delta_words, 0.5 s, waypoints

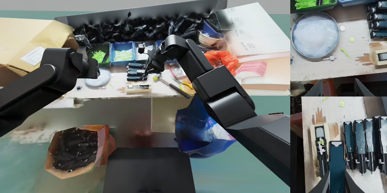R 8 414 388, -57 82 3, 6 0 100, 18. L -220 358 321, 2 87 49, 100 0 -5, 39. Base. Camera 528, 0 87 50, 100 0 0

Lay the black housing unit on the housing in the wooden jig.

R left 44 down 19 near 21 tipaway 1 ccw 7 close 7 L right 0 tipaway 0 open 1
